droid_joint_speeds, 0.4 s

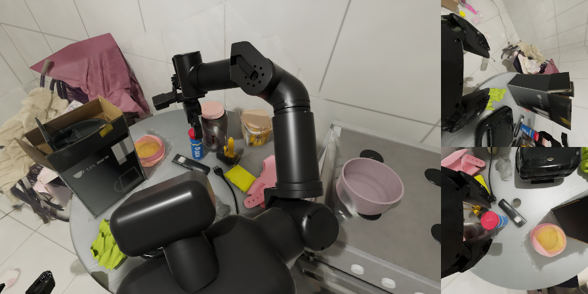R joints 44 -159 -34 -81 -67 36 60, 543 -228 147, 0 0 -100, 98 -18 0, 71. L joints 36 30 94 -159 103 83 0, 270 353 178, 80 -17 -57, -22 -97 -3, 82. Camera -111 20 808, 60 -33 -73, -50 -87 -1

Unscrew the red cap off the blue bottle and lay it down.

[0.00, 0.00, 0.00, -0.01, 0.00, 0.00, -0.01, 0.62, 0.00, 0.00, 0.00, 0.00, 0.00, 0.00, 0.00, 0.00]
